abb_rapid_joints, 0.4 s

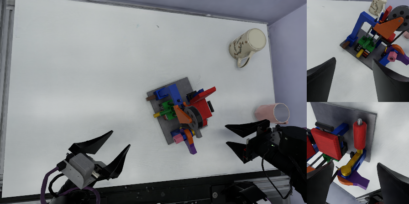R joints 14 64 55 -53 -2 85, 250 -201 157, 46 16 -88, -82 -30 -48, 69. L joints -7 34 17 17 30 -22, 252 180 207, 80 -60 1, -56 -74 37, 59. Camera 297 199 700, 12 -23 -97, -2 -97 23
T_ROB_R: MoveAbsJ [13.9,63.8,55.5,-52.9,-2.4,84.5], vmax, fine, tool0;
T_ROB_R: g_MoveTo 69.0;
T_ROB_L: MoveAbsJ [-6.6,33.7,16.6,16.9,30.4,-21.6], vmax, fine, tool0;
T_ROB_L: g_MoveTo 59.1;

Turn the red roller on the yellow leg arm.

T_ROB_R: MoveAbsJ [11.3,63.4,56.8,-54.7,-4.8,81.4], vmax, fine, tool0;
T_ROB_R: g_MoveTo 69.8;
T_ROB_L: g_MoveTo 59.7;
